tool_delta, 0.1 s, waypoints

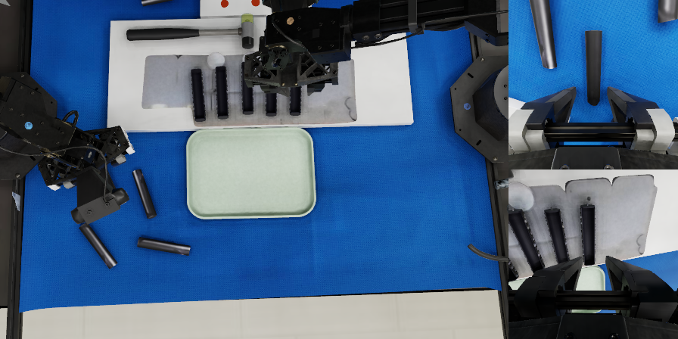R 76 848 309, 20 98 -1, 98 -20 -5, 32. L -284 912 179, 2 100 -1, -89 1 -45, 42. Camera 925, 0 98 19, 100 0 0

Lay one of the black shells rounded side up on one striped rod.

R500501500500500500501 L489508512496495499499
